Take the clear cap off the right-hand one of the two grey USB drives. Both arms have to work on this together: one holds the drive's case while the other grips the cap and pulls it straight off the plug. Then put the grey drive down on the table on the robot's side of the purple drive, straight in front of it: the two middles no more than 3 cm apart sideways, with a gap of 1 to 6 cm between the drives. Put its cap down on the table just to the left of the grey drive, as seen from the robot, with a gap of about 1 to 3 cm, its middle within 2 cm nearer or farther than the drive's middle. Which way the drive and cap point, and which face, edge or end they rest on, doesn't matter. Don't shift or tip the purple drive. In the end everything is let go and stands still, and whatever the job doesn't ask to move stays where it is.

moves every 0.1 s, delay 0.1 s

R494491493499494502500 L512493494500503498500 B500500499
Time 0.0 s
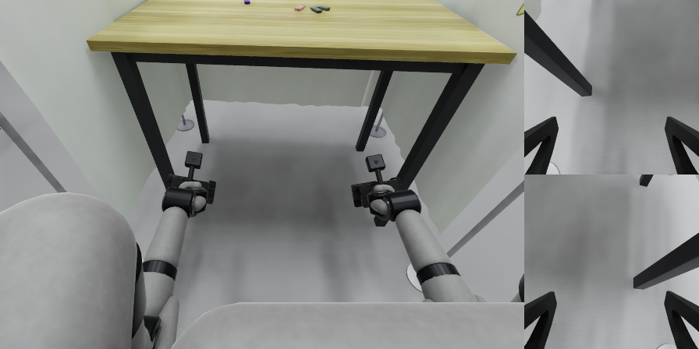C545 R583651384513565575597477503089e573599266 L444649386489564576598520497089e452599267

R490481488498487503500 L524486487500507496500
R493484489498489502500 L523488489500507497500
R495488486497489501500 L523492486499507497500
R489486483496486503500 L526489483499507496500
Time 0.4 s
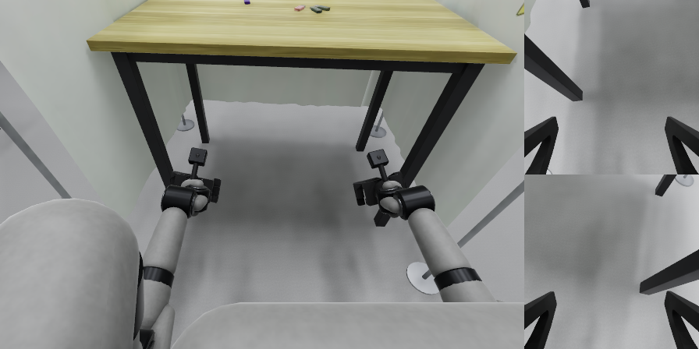C545 R579645381500566575597481517089e579598262 L450644383497563577598517491089e451600263

R494487487497490502500 L523489488500506496500
R496485489497490501500 L523491488499506497500
R492483485496487503500 L526488484499508496500
R496483489498490502500 L525489488500507496500
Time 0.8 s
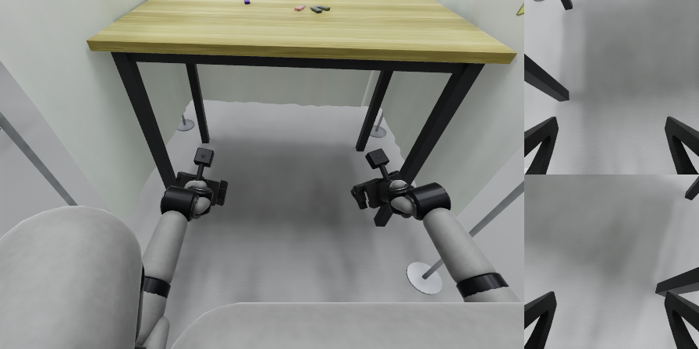C545 R573640376484569571593487534089e586595258 L459639378506564577598512482089e449601258

R499480491498489501500 L521487488499507497500
R494478487496485503500 L525483485499508496500
R497469489497483503500 L529471486500510495500
R499466492497484503500 L524469487499510495500
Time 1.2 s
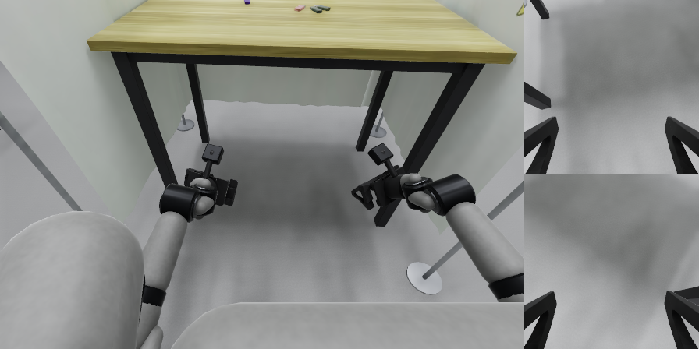C545 R569631369465571561584495554089e596589256 L470630373520563575595506470089e446600255

R500465496497483503500 L514464491500510495500
R502460501498483503500 L508460496501509495500
R504472504500490501500 L499473501501505498500
R505487505501497499500 L501488501
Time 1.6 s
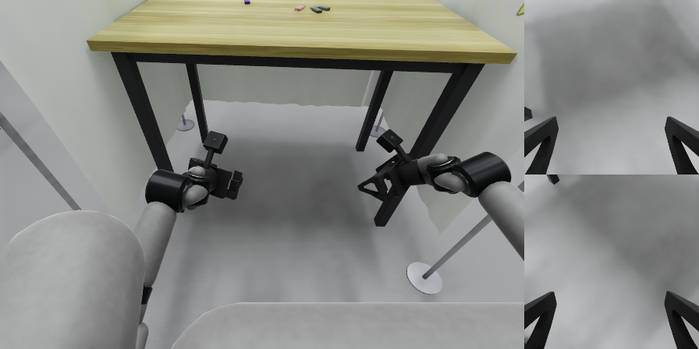C545 R568620368450571550572502570089e603582257 L474619370531562572592500460089e442599255

R503496503
R502499501
R501498501
R501498501
R501498501
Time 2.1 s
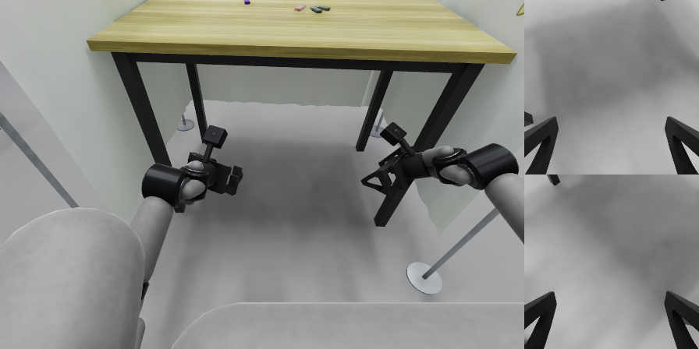C545 R569618369450571550571501570089e604580258 L474617370533562572591500459089e441598256

hold
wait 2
R501493500e500493500 L500492501e501493501
R501486500e500486500 L500485500e501486501
R500480500e500480500 L500479501e501480501
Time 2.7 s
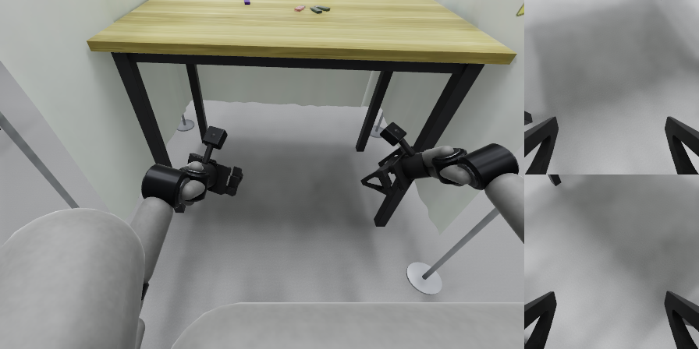C545 R569618369450571550571501571089e604579258 L474618370533562571591500458089e441598256

R500477501e500478500 L500477501e501478501
R500477501e500478500 L501476501e501478501
R500477500e500478500 L500476501e500477501
R501478500e500478499 L500476501e500477501
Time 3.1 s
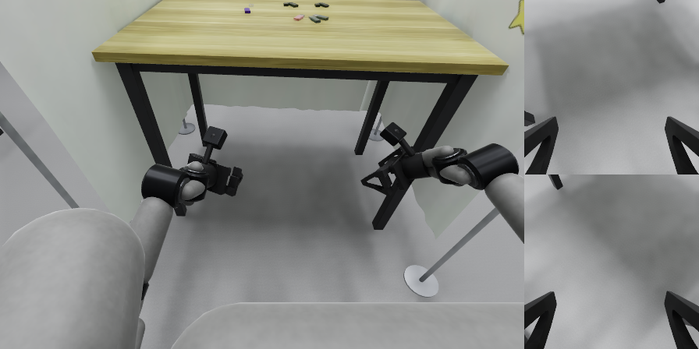C545 R569618369450571550571501571089e604580258 L474618370533562571591500458089e441598256

R500477500e500478500 L500476501e501477501
R500477500e500477500 L500476501e501477501
R500477500e500477500 L500476501e500477501
R500477501e500478500 L500476501e500477501
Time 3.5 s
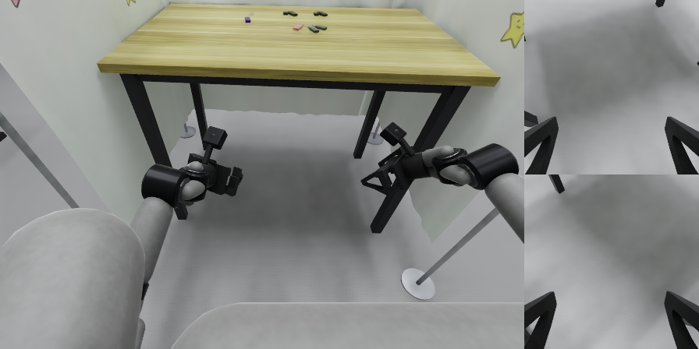C545 R569618368450571550571501571089e604580258 L474618370533562571591500458089e441598256

R501477501e500478500 L500476501e501478501
R501477501e500478500 L500476501e501478501
R500477500e500478500 L500476501e500477501
R500477500e500478500 L500476501e500477501
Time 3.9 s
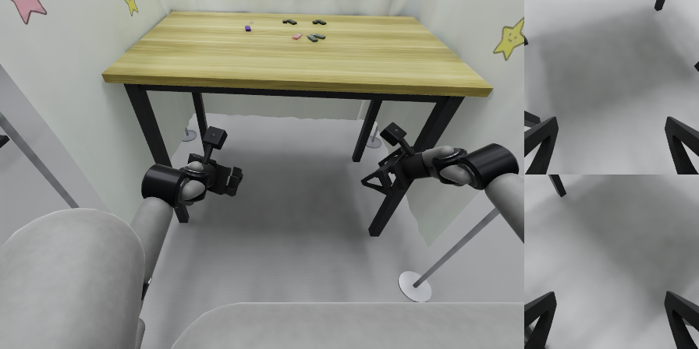C545 R569618368450571549571501571089e604580258 L474618370533562571591500458089e441598256

R500477500e500477500 L500476501e501477501
R500476501e500477500 L500476501e501477501
R500476501e500477500 L500476501e500477501
R501477501e500478500 L500476501e501477501
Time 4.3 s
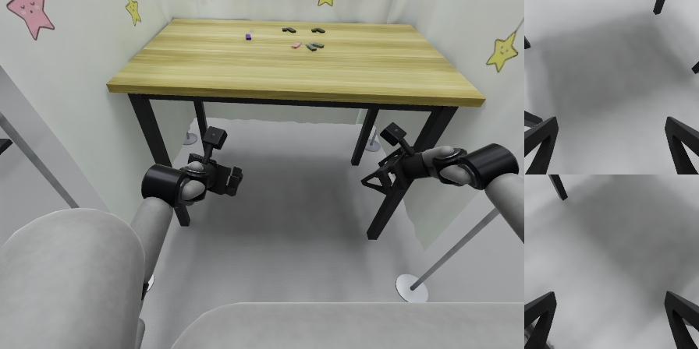C545 R569618368450571549571501571089e604580258 L474618370533562571591500458089e441598256

R500478500e500478499 L500476501e500478501
R500478500e500478499 L500476501e500477501
R500477500e500478500 L500476501e500477501
R500477501e500478500 L500476501e501477501
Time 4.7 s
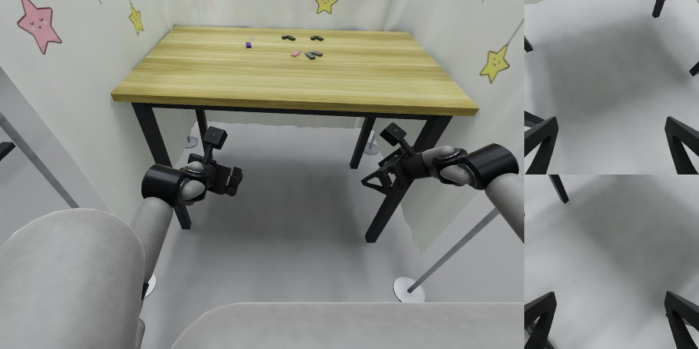C545 R569618368450571549571501571089e604580258 L474618370533562571591500458089e441598256

R500477501e500478500 L500476501e501477501
R501477501e500478500 L500476501e500477501
R501477501e500478499 L500476501e500477501
R500477500e500478500 L500476501e501477501
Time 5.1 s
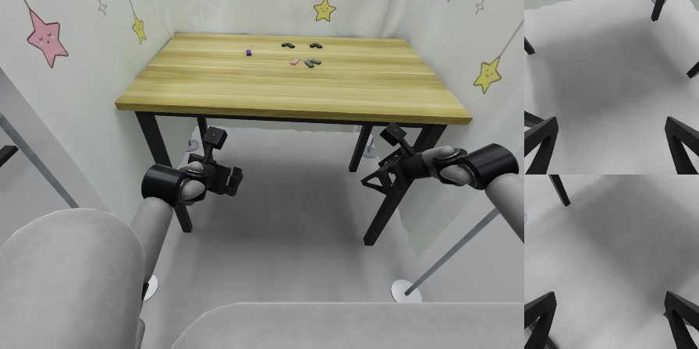C545 R569618368450571549571501571089e604580258 L474618370533562571591499458089e441598256

R500477500e500478499 L500476501e501477501
R500477500e500478500 L500476501e501477501
R500477501e500478500 L500476501e500477501
R500476501e500478500 L500476501e501478501
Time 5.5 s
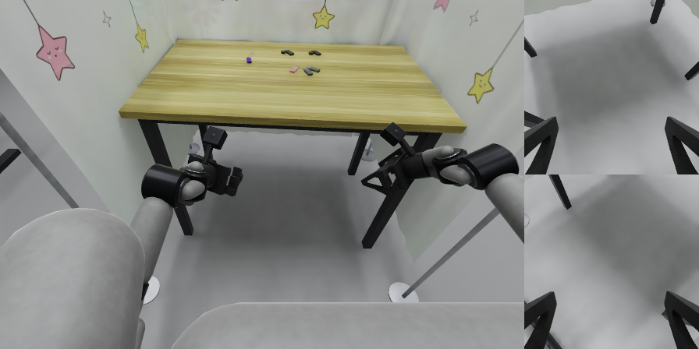C545 R569618368450571549571501571089e604580258 L474618370533562571591499458089e441598256

R500477501e500478500 L500476501e501477501
R500477500e500478500 L500476501e500477501
R500477500e500478499 L500476501e500477501
R500477500e500478500 L500476501e500477501
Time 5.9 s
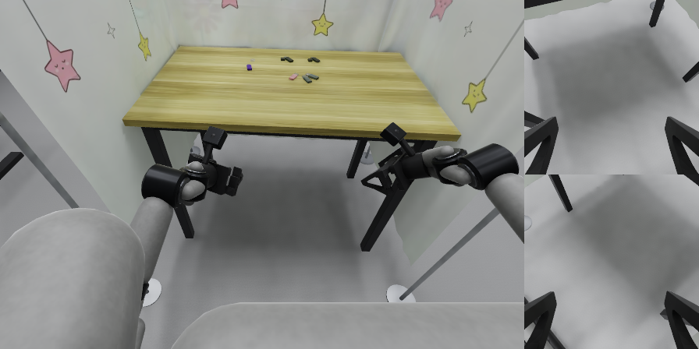C545 R569618368450571549571501571089e604580258 L474618370533562571591499458089e441598256

R500477501e500477500 L500476501e500477501
R500476501e500477500 L500476501e500477501
R500476501e500478500 L500476501e500477501
R501477500e500478499 L500476501e500477501
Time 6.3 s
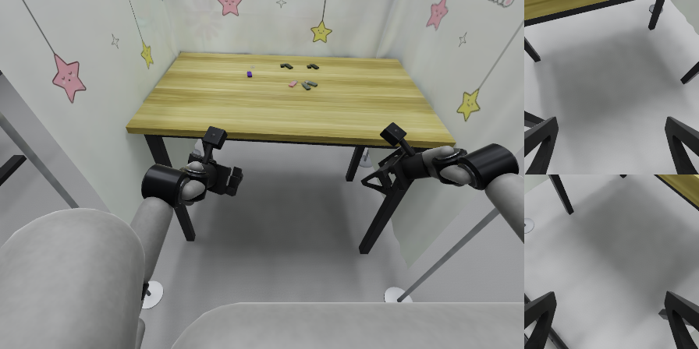C545 R569618368450571549571501571089e604580258 L474618370533562571591499458089e441598256

R500477500e500478499 L500476501e500477501
R500477500e500478500 L500476501e501477501
R500477501e500478500 L500477501e501477501
R500477501e500478500 L500477500e500477500
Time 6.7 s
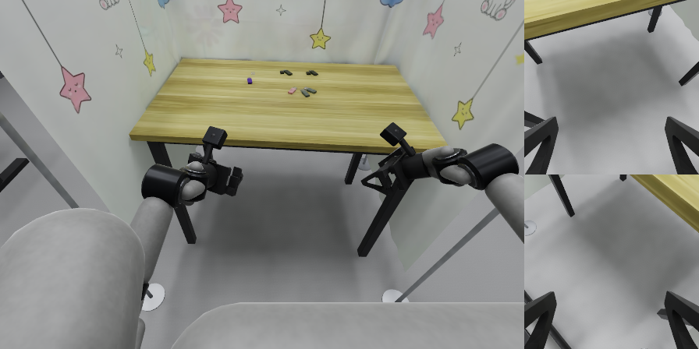C545 R569618368450571549571501571089e604580258 L474618370533562571591499458089e441598256

R500476501e500478500 L500477500e500477500
R500477500e500478500 L500477500e500477501
R500477500e500478499 L500477501e501477501
R500477501e500478500 L500477501e501478501
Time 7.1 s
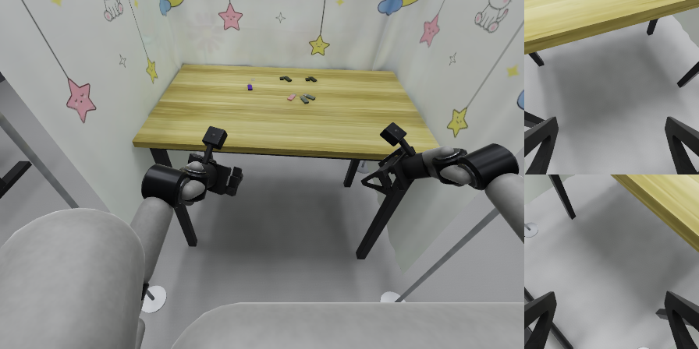C545 R569618368450571549571501571089e604580258 L474618370533562571591499458089e441598256

R500476501e500478500 L500477500e500477501
R500480500e500481500 L500480500e500480500
R500487500e500488499 L500487501e500487501
R501494501e499494499 L499495500e501493500
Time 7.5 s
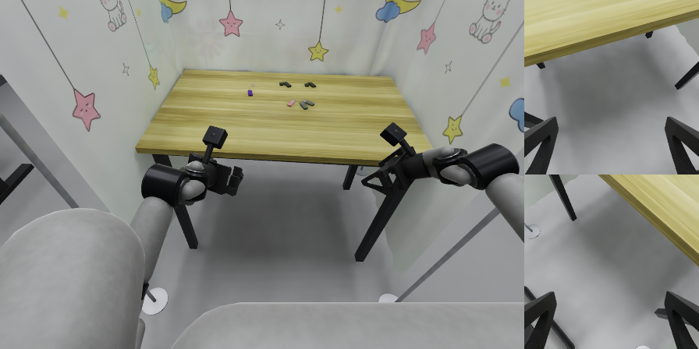C545 R569618368450571549571501571089e605580258 L474617370533562571591499458089e441598256

R500497501e498497499 L498498500e501495499
R501498500e498497499 L498499500e501495499
R500498500e498497499 L498498500e501495499
R500497501 L498498501
R500497501 L498498501
R501498500 L499498501
R501498500
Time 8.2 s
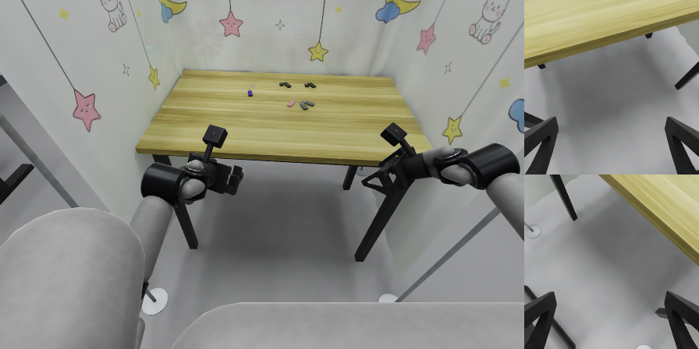C545 R569618368449571549571501571089e605579258 L474617370533562571591499458089e441598256

R501498500
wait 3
B505501499
B510502500
B515503500
B518504500
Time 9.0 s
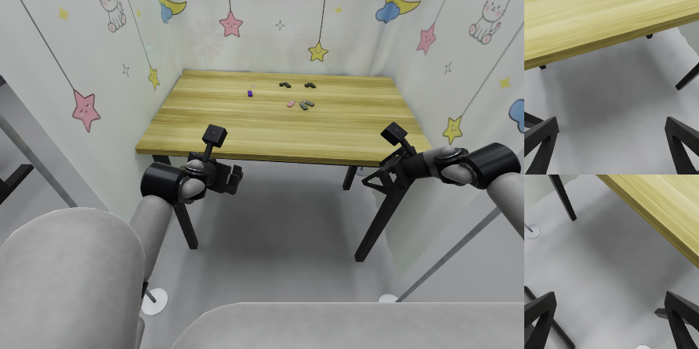C545 R569618368450571549571501571089e605579258 L474616370533562572591500459089e441598256

B519504500
B519504500
B519505500
B519505500
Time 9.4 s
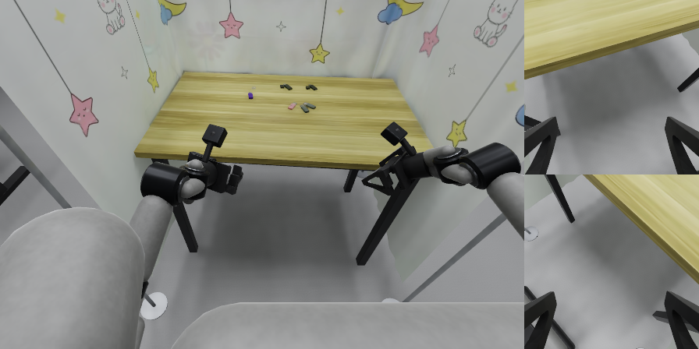C545 R569618368450571549571501571089e605579258 L474616370533562572591500459089e441598256

B520505500
B520505500
B520505500
B519505500
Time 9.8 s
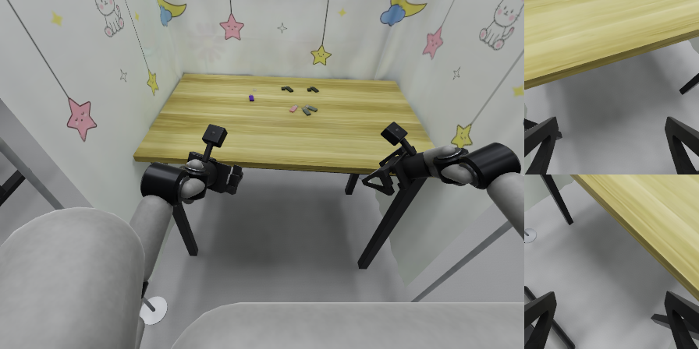C545 R569618368450571549571501571089e605579258 L474616370533562572591500459089e441598256

B519505500
B519505500
B519505500
B519504500
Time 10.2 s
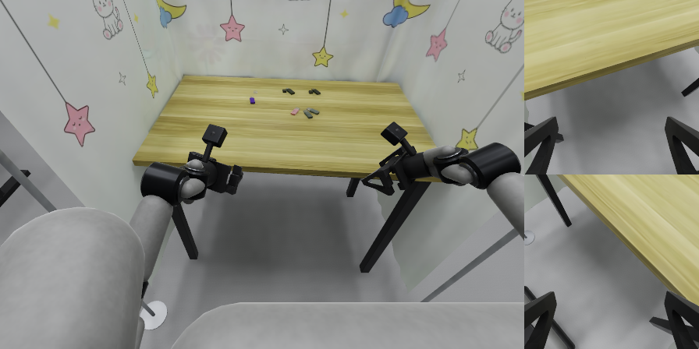C545 R569618368450571549571501571089e605579258 L474616370533562572591500459089e441598256

B519504500
B519504500
B519505500
B520505500
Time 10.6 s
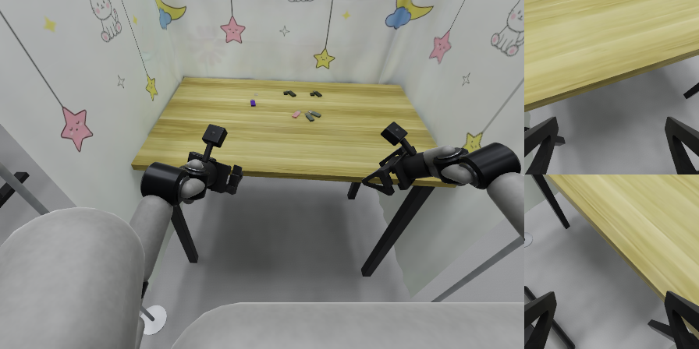C545 R569618368450571549571501571089e605579258 L474616370533562572591500459089e441598256

B520505500
B520505500
B519505500
B519505500
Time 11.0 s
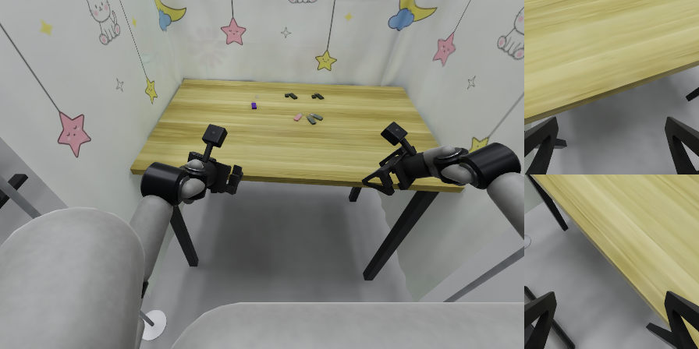C545 R569618368450571549571501571089e605579258 L474616370533562572591500459089e441598256

B519505500
B519505500
B519505500
B519505500
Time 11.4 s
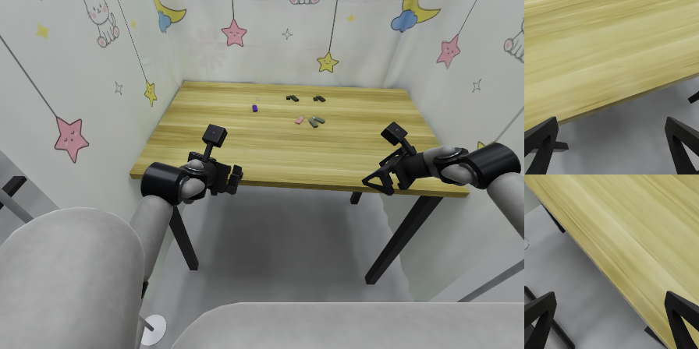C545 R569618368450571549571501571089e605579258 L474616370533562572591500459089e441598256

B519505500
B520505500
B520505500
B520504500
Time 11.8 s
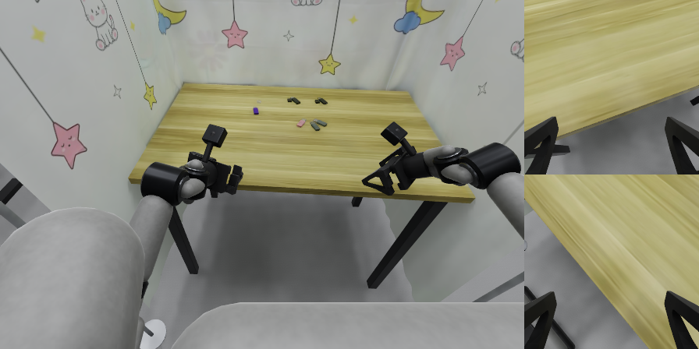C545 R569618368450571549571501571089e605579258 L474616370533562572591500459089e441598256

B519504500
B519504500
B519505500
B519505500
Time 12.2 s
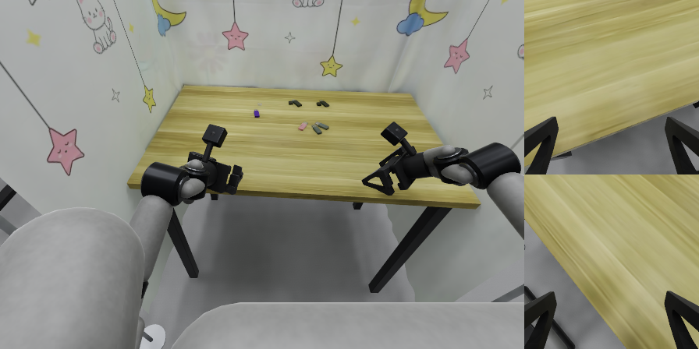C545 R569618368450571549571501571089e605579258 L474616370533562572591500459089e441598256

B519505500
B519505500
B519505500
B520505500
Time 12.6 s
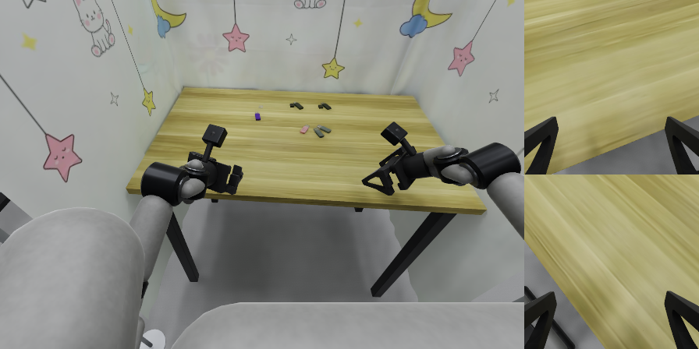C545 R569618368450571549571501571089e605579258 L474616370533562572591500459089e441598256

B520505500
B520505500
B519505500
B519505500
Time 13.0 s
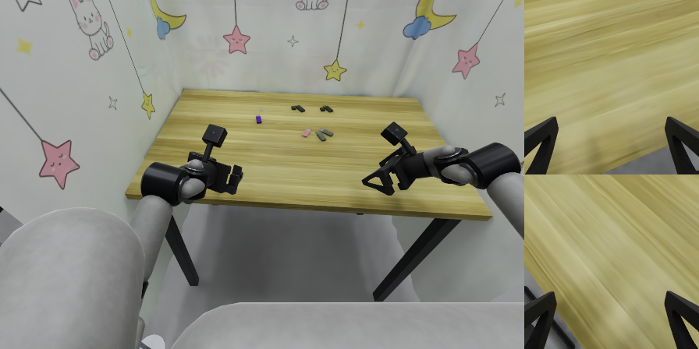C545 R569618368450571549571501571089e605579258 L474616370533562572591500459089e441598256

B519505500
B519505500
B519504500
B519504500
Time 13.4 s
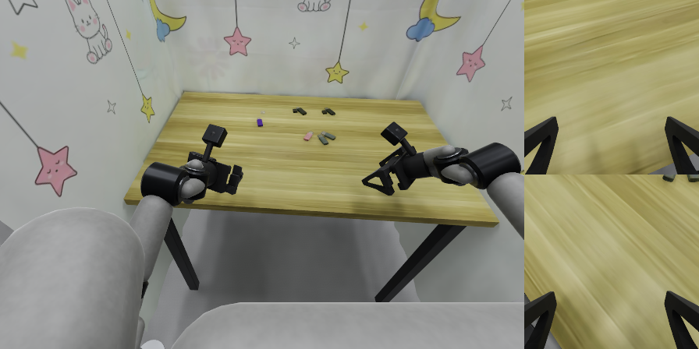C545 R569618368450571549571501571089e605579258 L474616370533562572591500459089e441598256

B519504499
B520505500
B520505500
B520505500
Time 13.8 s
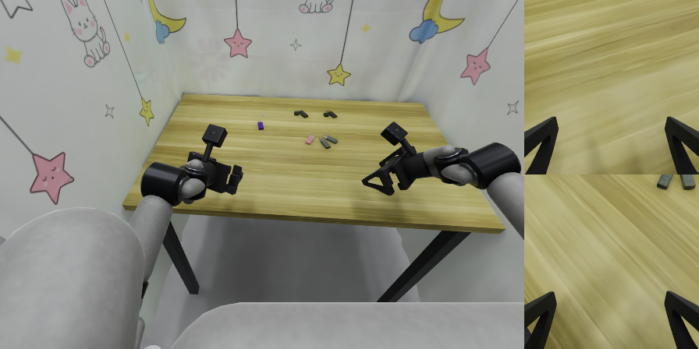C545 R569618368450571549571501571089e605579258 L474616370533562572591500459089e441598256

B520505500
B519505500
B519505500
B519505500
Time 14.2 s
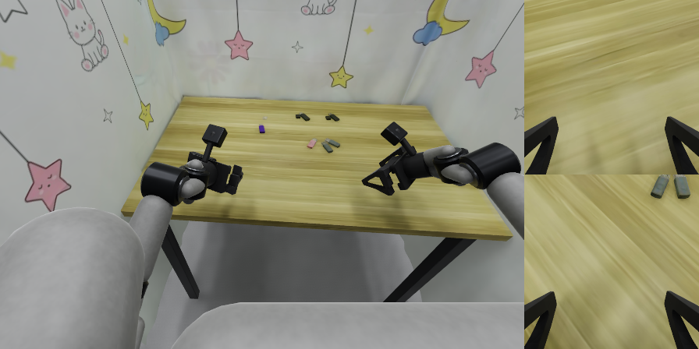C545 R569618368450571549571501571089e605579258 L474616370533562572591500459089e441598256

B519505500
B519505500
B519505500
B519505500
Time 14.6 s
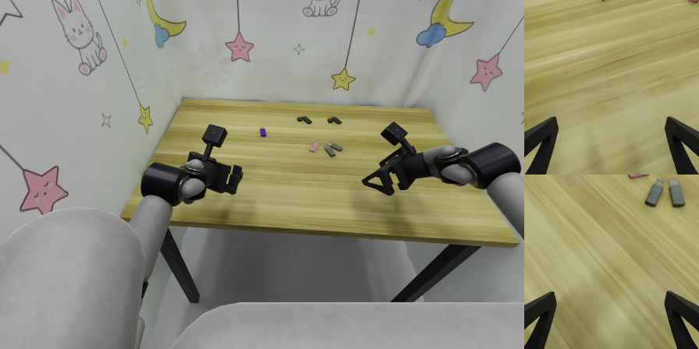C545 R569618368450571549571501571089e605579258 L474616370533562572591500459089e441598256

B519505500
B520505500
B520504500
B520504500
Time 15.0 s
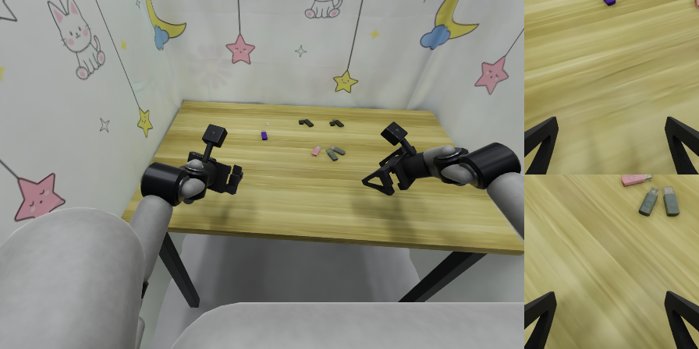C545 R569618368450571549571501571089e605579258 L474616370533562572591500459089e441598256

B519504500
B519505500
B519505500
B519505500
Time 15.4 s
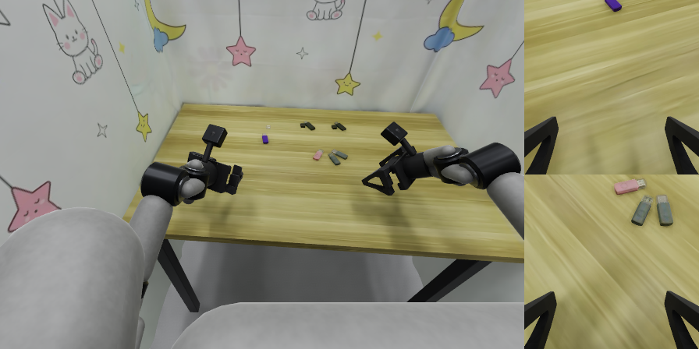C545 R569618368450571549571501571089e605579258 L474616370533562572591500459089e441598256

B519505500
B519505500
B519505500
B519505500
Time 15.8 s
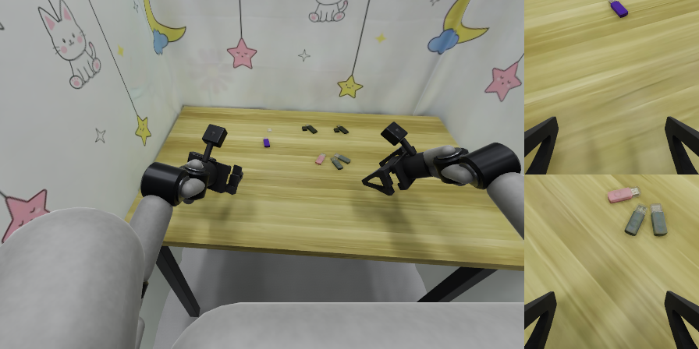C545 R569618368450571549571501571089e605579258 L474616370533562572591500459089e441598256

B520505500
B520505500
B520505500
B519505500
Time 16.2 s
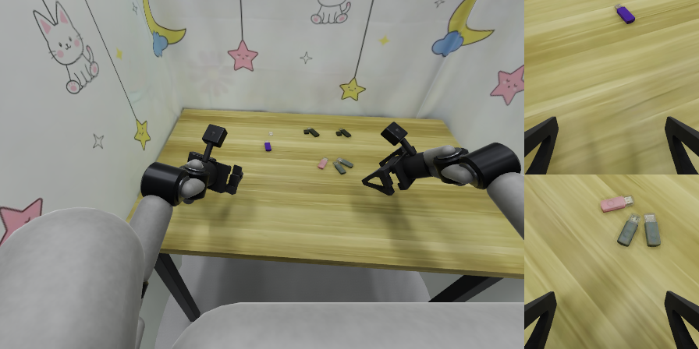C545 R569618368450571549571501571089e605579258 L474616370533562572591500459089e441598256

B519505500
B519504500
B519504500
B519504500
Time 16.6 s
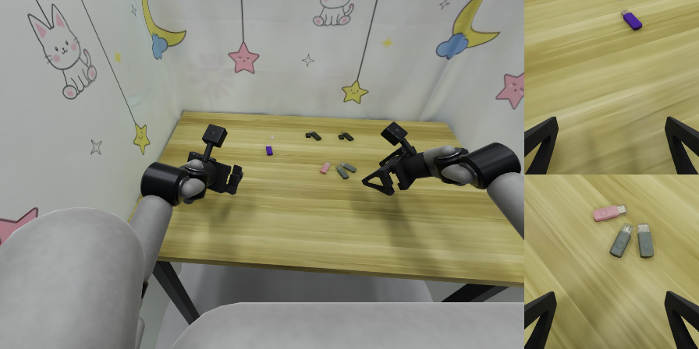C545 R569618368450571549571501571089e605579258 L474616370533562572591500459089e441598256

B519505500
B519505500
B519505500
B519505500
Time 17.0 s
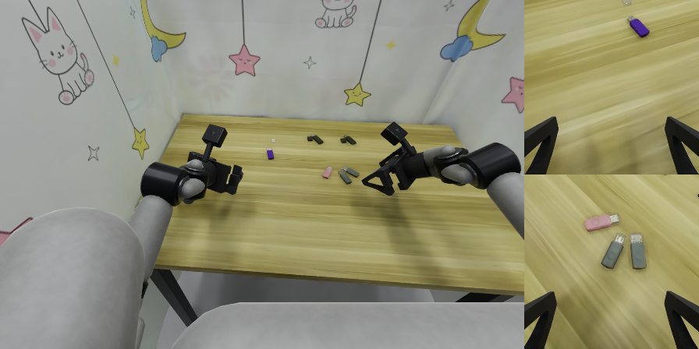C545 R569618368450571549571501571089e605579258 L474616370533562572591500459089e441598256

B519505500
B519505500
B520505500
B520505500
